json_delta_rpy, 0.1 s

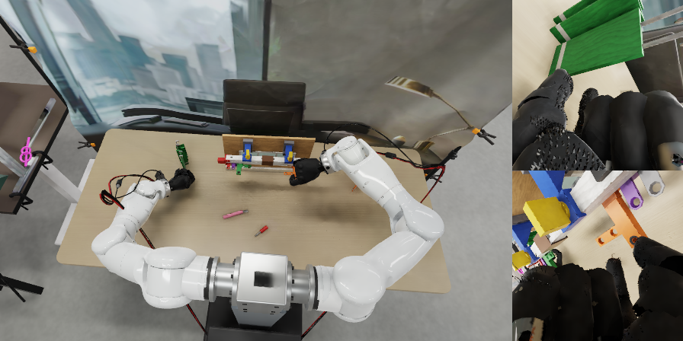R 458 -127 221, 30 5 -95, 20 -98 1, 24, tips -21 -135 203, -17 -163 197, -21 -125 110, -6 -125 109, 8 -117 98. L 532 369 48, 77 21 -61, 27 -96 1, 21, tips -12 129 204, -3 156 196, -19 123 108, -9 124 93, 8 116 92. Camera -135 20 1262, 50 2 -86, 7 -100 2

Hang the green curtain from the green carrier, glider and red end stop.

{"right": {"grip": 0.28}, "left": {"position": {"x": 4.8, "y": 2.0, "z": -3.4}, "grip": 0.19}}
